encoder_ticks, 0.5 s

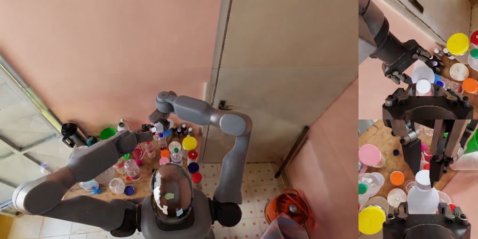R joints -108 -78 88 83 46 -10 -64, 508 54 357, 16 16 -97, 71 67 23, 57. L joints 66 55 -54 -128 -85 21 13, 458 86 417, 61 -34 -72, -78 -9 -62, 30. Camera -157 -23 1407, 56 -3 -83, -9 -100 -2
819,1164,3053,2995,2571,1934,1322,57,2799,2676,1431,591,1086,2288,2195,30

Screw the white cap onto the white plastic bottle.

819,1164,3053,2995,2571,1934,1322,38,2810,2691,1435,595,1081,2274,2182,12
